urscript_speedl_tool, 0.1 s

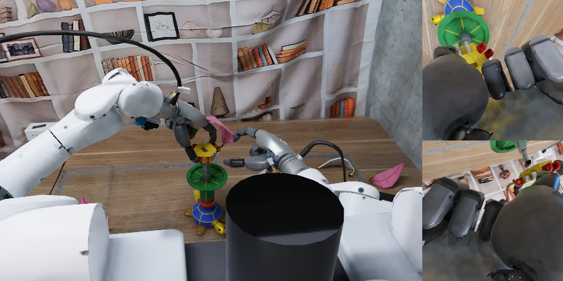R 53 539 680, -75 57 32, -29 14 -94, 66, tips -40 -136 230, -38 -213 230, -7 -148 128, 12 -151 122, 32 -151 116. L -30 554 704, 4 100 -4, 41 2 91, 59, tips -48 136 234, -50 208 233, -12 147 136, 10 150 133, 29 151 125. Camera 813, 0 59 81, 100 0 0

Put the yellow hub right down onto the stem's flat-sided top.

speedl(in_tool([0.001, -0.008, -0.004, 0.02, 0.00, -0.01]), a=5) # right
rq_move(79) # right
set_thumb([0.000, 0.000, 0.000]) # right
set_index([0.000, 0.000, 0.000]) # right
set_middle([0.000, 0.000, 0.000]) # right
set_ring([0.000, 0.000, 0.000]) # right
set_little([0.000, 0.000, 0.000]) # right
speedl(in_tool([0.001, 0.016, 0.005, 0.00, 0.00, 0.00]), a=5) # left
rq_move(211) # left
set_thumb([0.000, 0.000, 0.000]) # left
set_index([0.000, 0.000, 0.000]) # left
set_middle([0.000, 0.000, 0.000]) # left
set_ring([0.000, 0.000, 0.000]) # left
set_little([0.000, 0.000, 0.000]) # left
